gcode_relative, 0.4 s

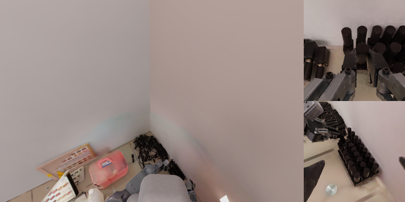R 297 -213 227, 80 11 -59, 15 -99 1, 101. L 468 -124 93, 44 -63 -64, -82 -57 0, 15. Camera -50 33 1539, 68 3 -73, 4 -100 0

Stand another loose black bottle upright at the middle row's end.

T2 G91 G1 X1.9 Y-6.6 Z-9.6 A0.0 B0.0 C0.0 S0.0
